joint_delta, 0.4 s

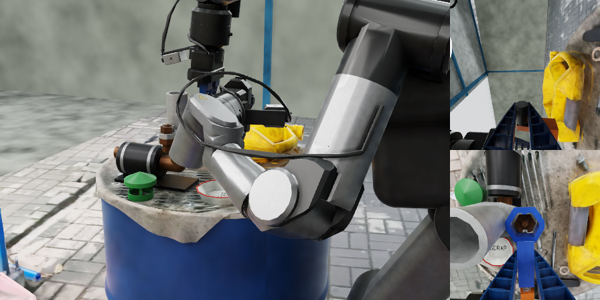R joints -118 -43 99 -80 67 -73 142, 433 -49 164, 9 2 -100, 14 -99 -1, 22. L joints -20 27 -17 -109 -71 -57 69, 333 -65 197, 5 -100 0, 1 0 -100, 15. Camera -121 973 430, 42 -86 -29, -90 -44 0

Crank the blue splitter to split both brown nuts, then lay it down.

R508504505498507511504478 L505496499513503494517485
